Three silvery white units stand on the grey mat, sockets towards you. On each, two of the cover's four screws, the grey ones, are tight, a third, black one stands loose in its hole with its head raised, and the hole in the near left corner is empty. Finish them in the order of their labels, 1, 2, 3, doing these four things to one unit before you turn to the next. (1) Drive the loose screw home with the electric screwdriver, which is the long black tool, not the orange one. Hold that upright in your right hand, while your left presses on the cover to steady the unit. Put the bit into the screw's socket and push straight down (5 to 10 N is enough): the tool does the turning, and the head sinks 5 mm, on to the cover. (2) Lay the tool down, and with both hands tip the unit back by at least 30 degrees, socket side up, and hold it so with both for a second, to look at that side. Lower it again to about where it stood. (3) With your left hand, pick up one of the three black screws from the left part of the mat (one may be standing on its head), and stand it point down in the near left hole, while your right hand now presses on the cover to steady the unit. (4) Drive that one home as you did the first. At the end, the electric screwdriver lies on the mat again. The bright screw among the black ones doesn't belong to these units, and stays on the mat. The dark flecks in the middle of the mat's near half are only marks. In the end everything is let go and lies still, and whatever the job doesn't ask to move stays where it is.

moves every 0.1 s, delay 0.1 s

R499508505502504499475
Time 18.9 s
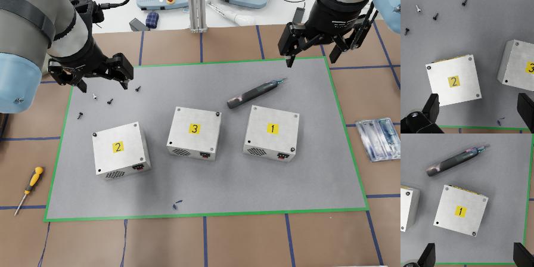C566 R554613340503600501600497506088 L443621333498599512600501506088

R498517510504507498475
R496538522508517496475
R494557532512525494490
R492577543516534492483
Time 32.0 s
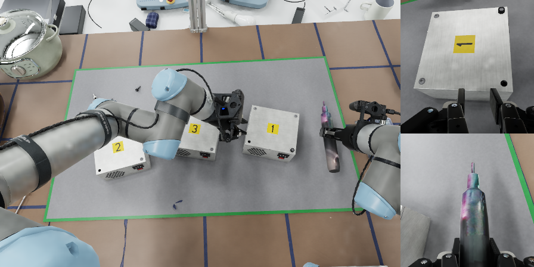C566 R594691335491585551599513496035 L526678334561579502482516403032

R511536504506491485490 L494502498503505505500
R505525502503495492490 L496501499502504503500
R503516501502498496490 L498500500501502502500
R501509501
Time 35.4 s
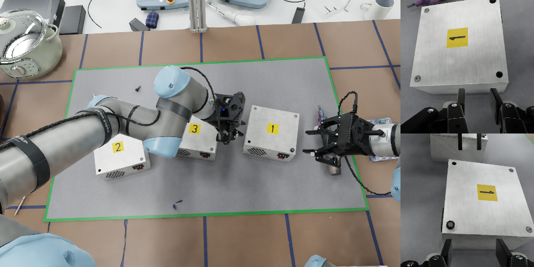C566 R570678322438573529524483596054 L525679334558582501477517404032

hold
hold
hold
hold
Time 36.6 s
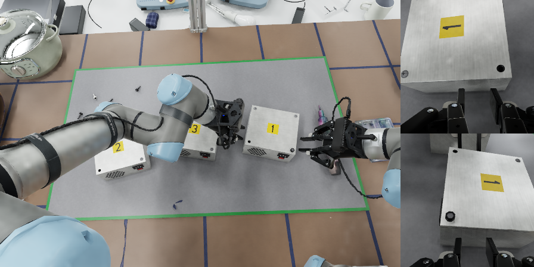C566 R569687323438573528523483596032 L526688333557582501477517404032

R492509500 L507508498
R495505500 L505504499
R497502499 L503501500
R498501499 L502500501
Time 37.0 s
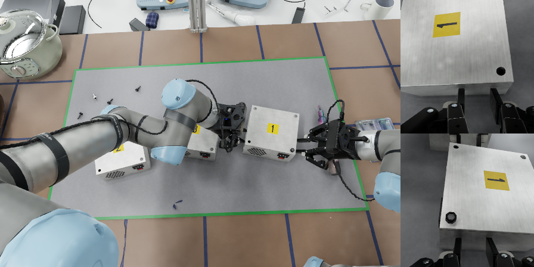C566 R568689323438573529523483596032 L527690332557582501477517404032

R498501499
hold
hold
hold
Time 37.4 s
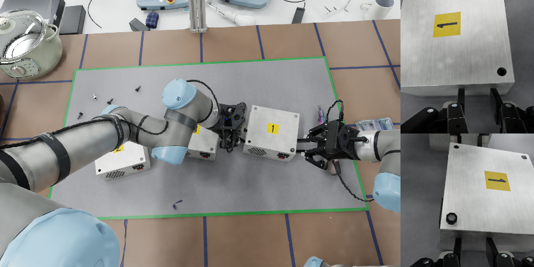C566 R567689323438573529523482596032 L527690333557582501477517404032

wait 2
R499496501496500501500 L501495501497500500500
R500493503493500502500 L501492502493500501500
R501486507485500504500 L503485506485500503500
R502480512478500505500 L504479510478500505500
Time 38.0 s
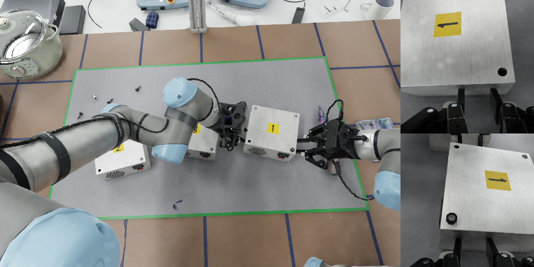C566 R567689324437573527524485596032 L527690333557582499477515404032

R503476516473500507500 L505475515472500506500
R503474519469500507500 L506473517469500507500
R503474522467499508500 L506473520467500508500
R504474523466499508500 L506473521466500508500
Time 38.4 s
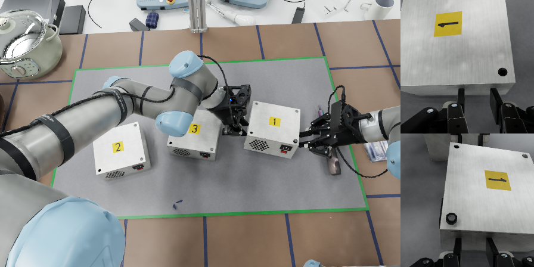C566 R569684327434574512524506597032 L528685337552583482477494403032

R502479519473499507500 L505478517473500506500
R501485514480500505500 L504483512480500504500
R500489510486500504500 L503488508486500502500
R500493507491500503500 L503492505491500501500
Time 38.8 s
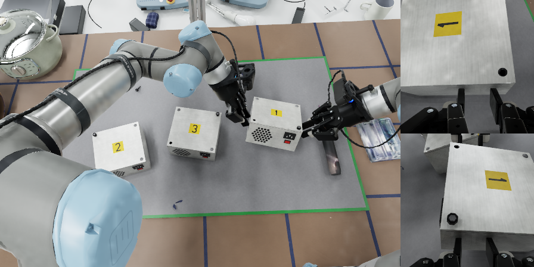C566 R570679332430571494523530593032 L529680341548580463478470407032

R499495506493500502500 L503494504493500501500
R499496505495500502500 L503495503494500501500
R499496504496500501500 L503496503495500500500
R499496504496500501500 L503496502495500500500
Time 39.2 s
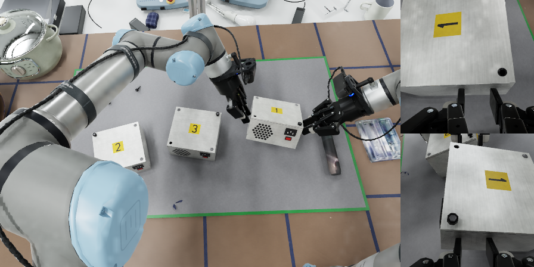C566 R570678333429569489522537590032 L530679343546578457478463410032

R499497504496500501500 L503496502496500500500
R499497504496500501500 L503496502496500500500
R499497504496500502500 L503496502496500500500
R499497504496500502500 L503496502496500500500
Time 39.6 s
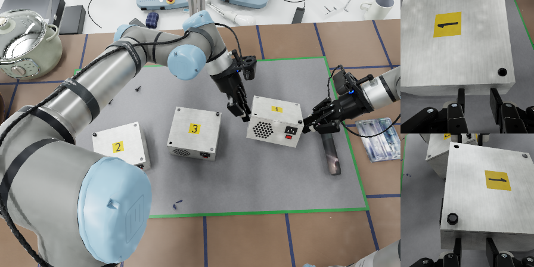C566 R570678334428568487522540589032 L530678344546577455479460411032

R499497503496500502500 L503496502495500500500
R499497503496500501500 L502496502496500500500
R499497502 L502497501497500500500
R499498501 L502497500
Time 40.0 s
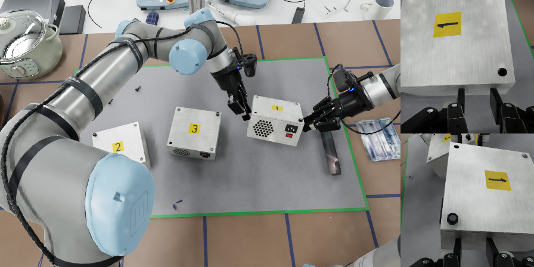C566 R570677335427567485522543588032 L530678344545576452479457412032

R499498501 L502498499
R498498501 L502498499
R498498501 L502498499
R498499500 L502498499
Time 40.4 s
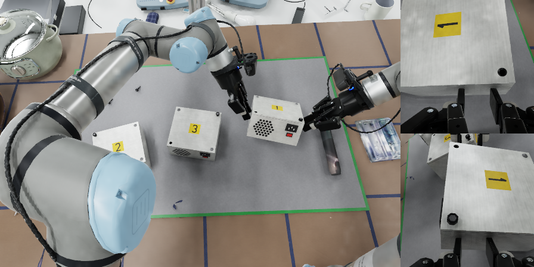C566 R570677335428567484522544587032 L530678345545575452479456412032

R498499500 L502498499
R498499500 L502499499
R498499500 L502499499
R498499500 L502499499
R498499500 L502499499
R498499500 L502498499
R498499500 L502498498
R498499500 L501498498
R498499500 L501498498
R498499500 L501498498
R498499500 L501498498
R499499500 L501498498
R498499500 L501498499
R498499500 L501498499
R497500496505500500500 L500500494504500498500
R496502492510500500500 L499502490509499496500
R495504488516500498500 L499505486515499495500
R495506485520500497500 L498506483519499494500
R495507485520500496500 L498507483519500494500
R495509485520500496500 L498508482519500495500
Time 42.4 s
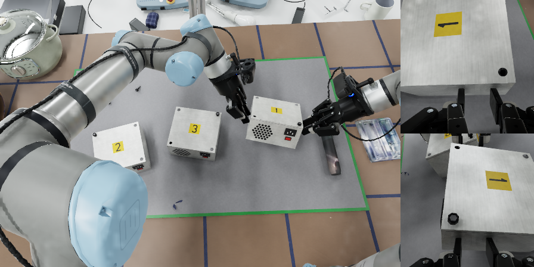C566 R570679333429570492522534591032 L530679342548578460478466408032

R495509486519500496500 L499508483518500495500
R495509487518500496500 L499508484517500495500
R495508489516500497500 L500507486516500496500
R496508490515500497500 L500507487515500496500
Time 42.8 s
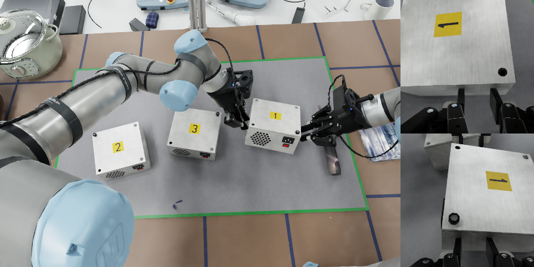C566 R569682329432573504523516596032 L529682339551582474477483404032

R496508492514500497500 L500507488513500496500
R496507492513500498500 L500506489512500496500
R497506493512500498500 L500505490511501496500
R497506494511500498500 L501505491510501497500
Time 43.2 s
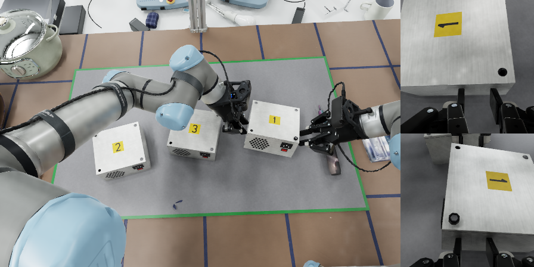C566 R568684327433574511523506597032 L528685337553583482477493403032

R497505495510500498500 L501504491509501497500
R498504496508500499500 L501503493507501498500
R498503497507500499500 L501502493507500498500
R498503497506500499500 L501502494506500498500
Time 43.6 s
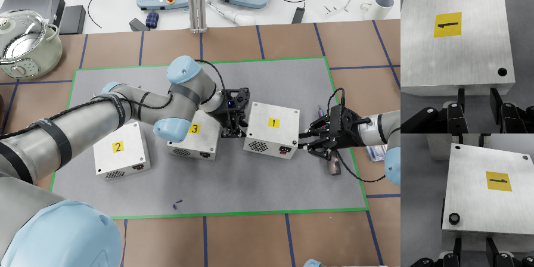C566 R568685326435574517523498597032 L528686335554583488477501403032

R498503497506500499500 L501502494506500498500
R498503498505500499500 L501502495505500498500
R498502498505500500500 L501502495505500498500
R498502498505500500500 L502501495504501498500
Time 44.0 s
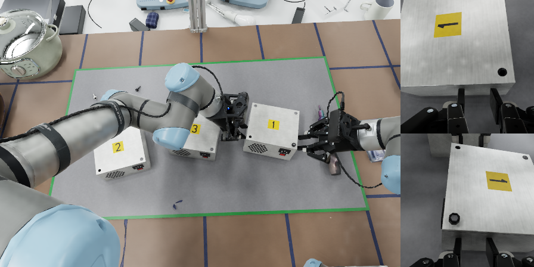C566 R568687325436574521523493597032 L528688334555583493477507403032

R498502498505500500500 L502501495504501498500
R498502498504500500500 L502501495504501498500
R498502498504500499500 L502501495504501499500
R498501498504500499500 L502501495504500499500
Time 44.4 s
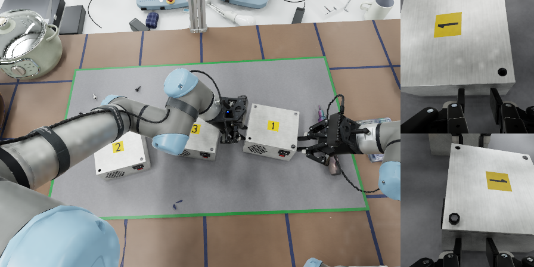C566 R567688324436573523523489597032 L527688334556583495477510403032

R499501499504500500500 L501501495504500499500
R499501499504500500500 L501501495504500498500
R499501499504500500500 L501501495503500498500
R499502499504500500500 L501501496503501498500
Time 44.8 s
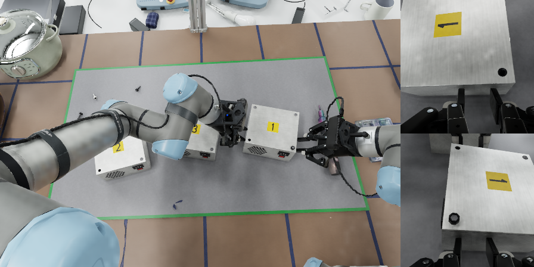C566 R567688324437573526523486596032 L527689333557582499478514404032

R498502498504500500500 L501501496503501499500
R499502499503500500500 L502500496
L502499496
L502499497
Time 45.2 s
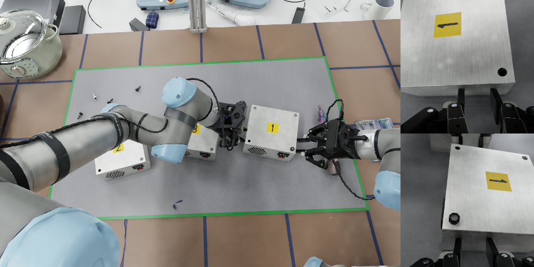C566 R567689323437573528523483596032 L527690333557582500477516404032

R499500500 L502499497
L502498497
L502498497
L502498497
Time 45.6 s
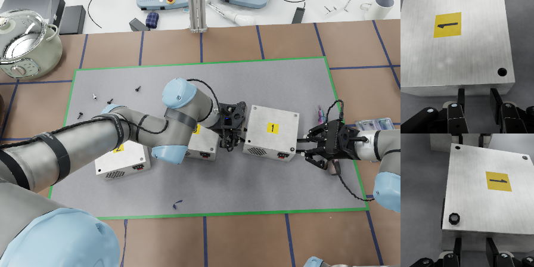C566 R567689323437573528523483596032 L527690333557582501477517404032

R498499500 L502498497
L502498497
L502498497
L502498497
L502498497
R502499499 L498498498
R505499498 L495498499
R506497498 L491490500500499499500
R506495498 L488481501
R506491499 L477464506500492498500
R506487500 L469449509499486496500
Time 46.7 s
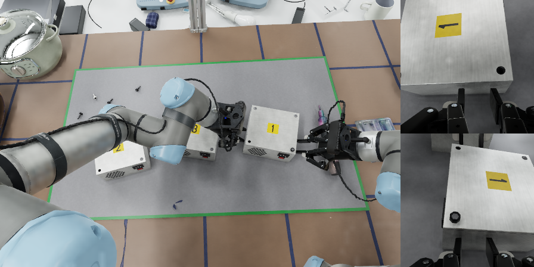C566 R568689323437572528523483596032 L526688333558582501478517404032

R506481500 L452442516499479494500
R506477500 L438439521498474493500
R505475501 L419449528499470492500
R504473501499500500500 L405459533498468492500
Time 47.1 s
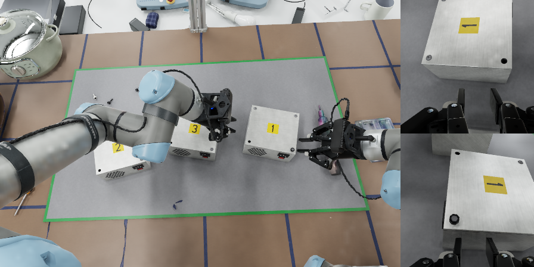C566 R569685323437572528523483596032 L516675337560579509493517402032

R502475502 L394472536498467492500
R501476503498500500500 L388483538498467492500
R497480506497500500500 L384490539498467492500
R494482508496500500500 L382495539499468492500
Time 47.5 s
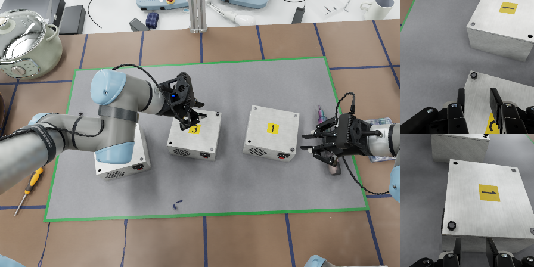C566 R569679323437572527523484596032 L492668345561576525521515403032

R489487512494500501500 L382501539499468492500
R486490516493500501500 L381506539499468492500
R483493518493500501500 L382514539498468492500
R481496520492500502500 L383521539498467492500
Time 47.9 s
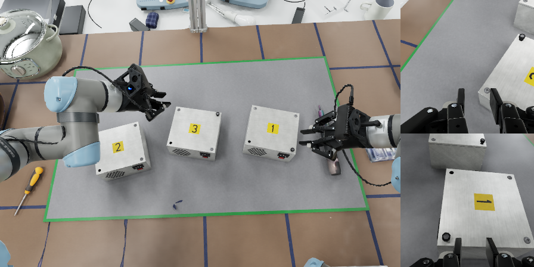C566 R567676325436573524523488597032 L464667355557572540547512412032

R481498519492500502500 L387534538498467492500
R482499518493500502500 L389543536498468492500
R484499516493500501500 L396551534498469492500
R486500514494500501500 L401557532498470492500
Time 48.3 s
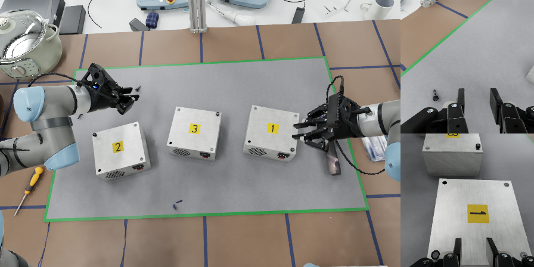C566 R562675330435573520523495597032 L437674365549569553569507428032

R490502511495500501500 L415556527499474493500
R492504509496500500500 L427553523499478494500
R495505506 L448546516499484496500
R497506504 L465540510499490497500
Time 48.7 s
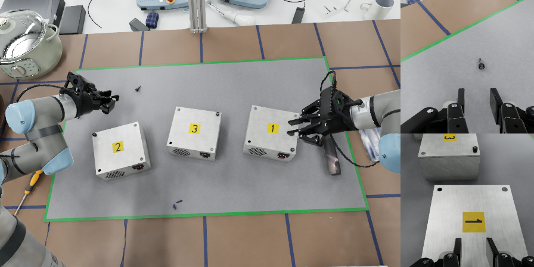C566 R559676333434574516523500597032 L414689373539567563585501447032

R499504503 L480528505500494499500
R500503502 L489518502500497499500
L494510501
L496505500
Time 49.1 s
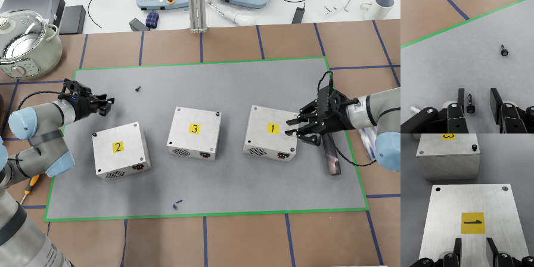C566 R559677333435574515523500597032 L410696374537567565587500451032

L497502500
L498501500
hold
hold
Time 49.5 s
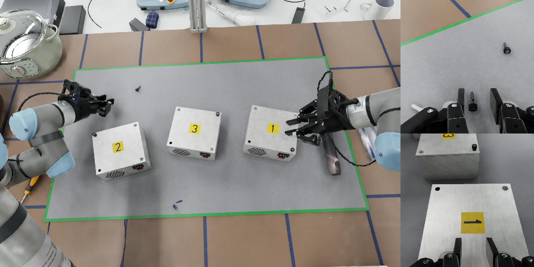C566 R559677333435574515523500597032 L409696374537566565587500451032

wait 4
R500504500 L499504500500498501500
R500508500 L498509501500497501500
R499511500 L498513501500497501500
R499512499 L500515500
R499510499 L500512500
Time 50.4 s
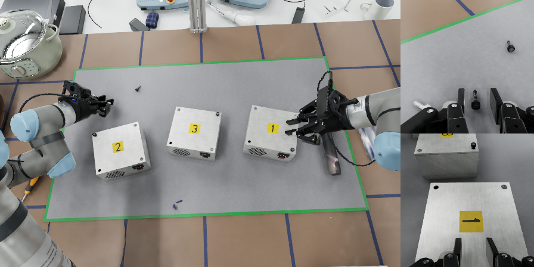C566 R559679334435574516523500597032 L409698374535567566588500453032

R499507499 L501508500
R499505499 L501505500
R499503499 L501503500
R499502499
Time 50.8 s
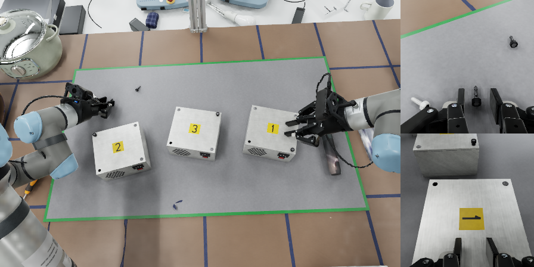C566 R559680334435574516523500597032 L409700374535567566588500453032

hold
hold
hold
hold
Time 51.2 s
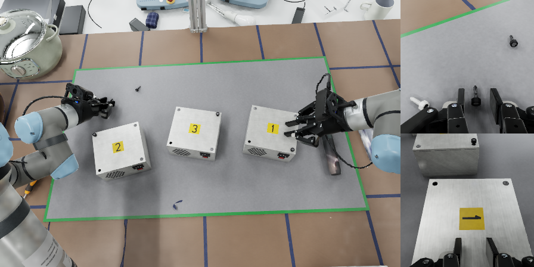C566 R559681334435574516523500597032 L409700374535567566588500453032

hold
L500500500500500500468
L500500500500500500468
L500498500500500500468
L500497500
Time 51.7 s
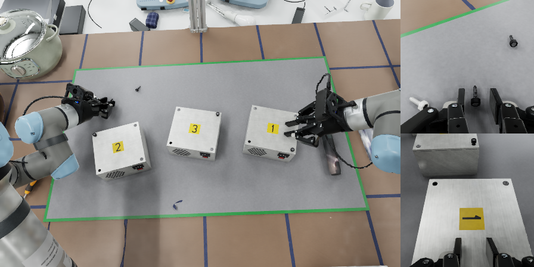C566 R559681334435574516523500597032 L409700374535567566588500453024

L503487499498499500485
L507476497497498499490
L524465490491493498490
L540457483485488496490
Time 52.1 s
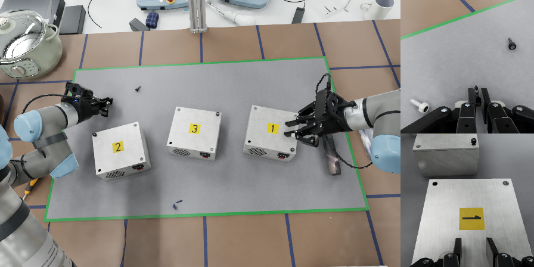C566 R559681334435574516523500597032 L409698374534568565589499454011

L560450474478483494490
L576444468473478493490
L588444462468475492490
L596445458465473492490
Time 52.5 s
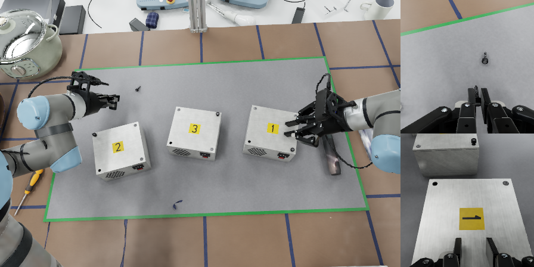C566 R559681334435574516523500597032 L425686368529578556594486470011

L602452456463471491490
L606459453462470491490
L609469452461469491490
L611477451460468491490
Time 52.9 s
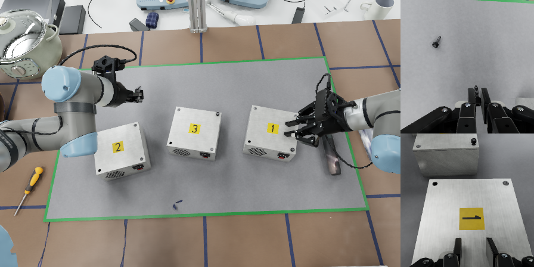C566 R559681334435574516523500597032 L450675358525590535596473499011

L613485450459468491490
L614490450459468491490
L615495450458468490490
L615497450458468490490
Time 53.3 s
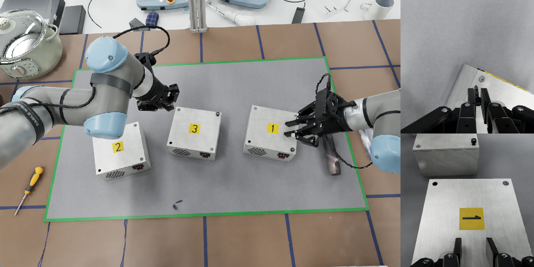C566 R559681334435574516523500597032 L474672349526595514591471530011

L615498450458468490490
L615498450458468490490
L609498453460470491490
L603498457462471491490
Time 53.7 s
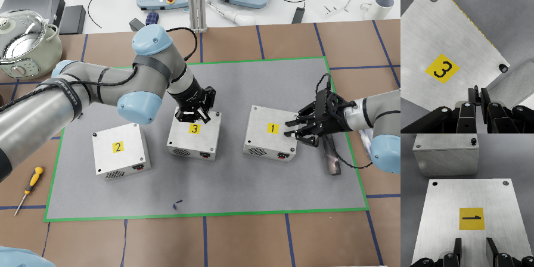C566 R559681334435574516523500597032 L505671336536592486574481565011

L587501464468476493490
L572503470473480494490
L550510479481486496490
L533516486488491497490
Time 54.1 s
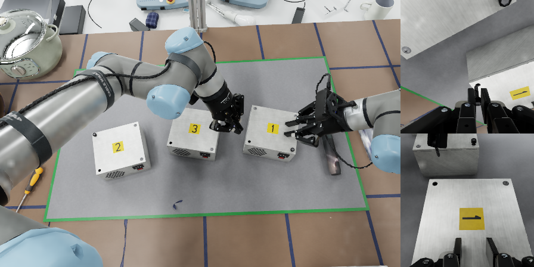C566 R559681334435574516523500597032 L525672327546584471559496581011

L519515492493495498490
L510511496496497499490
L505507497
L502504498
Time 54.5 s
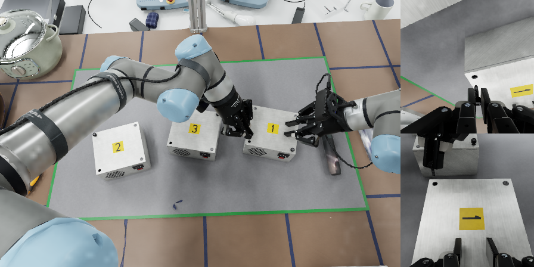C566 R559681334435574516523500597032 L530675326549582468555499583011

L501502498
hold
hold
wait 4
L499502500502500501490
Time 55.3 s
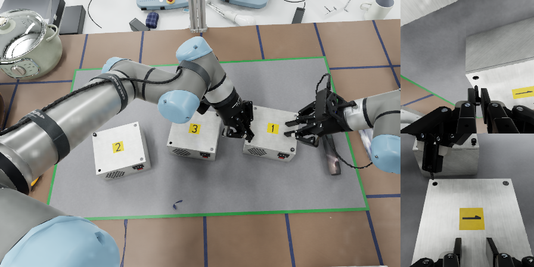C566 R559681334435574516523500597032 L530675325549581468555500584011

L499504500504500501490
L499507500505500502490
L499508500505500502490
L499508500504500501490
L499509500
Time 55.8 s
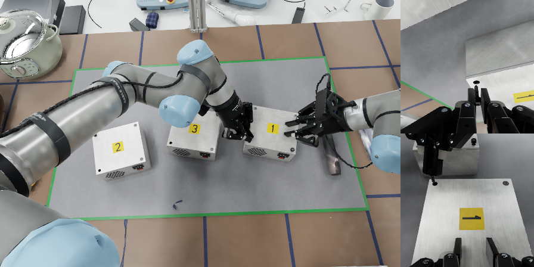C566 R559681334435574516523500597032 L530678325548583471555498584011

L500509501
L500509501
L500508501
L500506500
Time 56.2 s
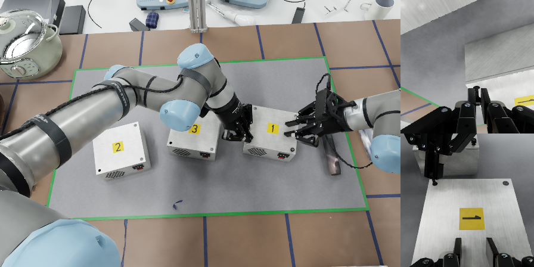C566 R559681334435574516523500597032 L530680325548583472555497584011

L500504500
hold
hold
hold
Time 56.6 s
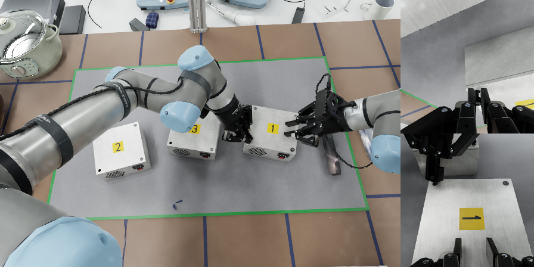C566 R559681334435574516523500597032 L530681325548583472555497584011

hold
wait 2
L500499500500500500522
L500499500500500500522
L500499500500500500522
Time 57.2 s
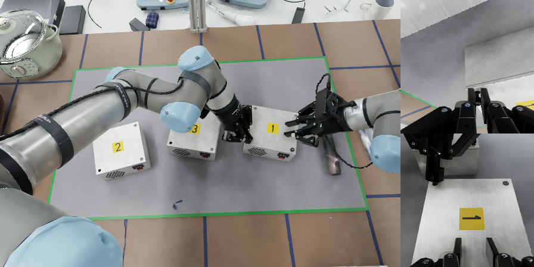C566 R559681334435574516523500597032 L530681325548583472555497584011

L500499500500500500522
L500499500500500500510
hold
hold
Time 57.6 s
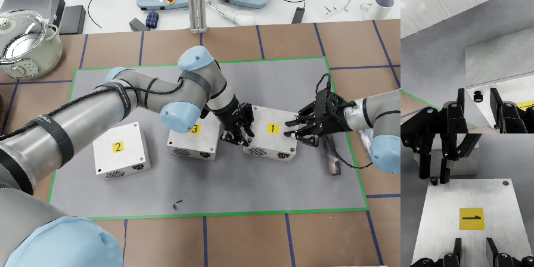C566 R559681334435574516523500597032 L530681325547583472555497584032

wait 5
L499497501
L497493502
R500499499 L493485504
R500498499 L489477506
R500491499 L488476507
R500483500 L489477507
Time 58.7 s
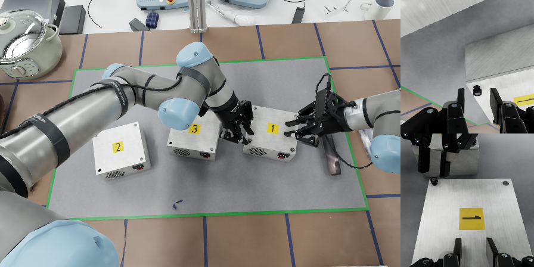C566 R559681334435574516523500597032 L529677326547583472555497584032

R500483500 L492483505
R500486502 L494489504
R500491501 L496494503
R500494501 L498498502
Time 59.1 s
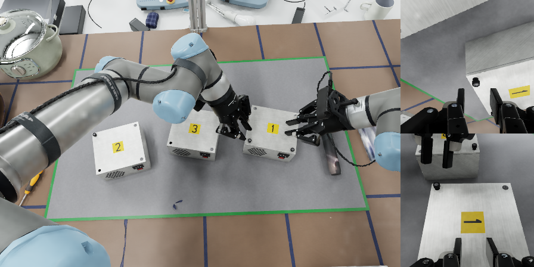C566 R559677333435574515523500597032 L527673327547583472555497584032

R500496501 L498499501
R501497501
R501498501
hold
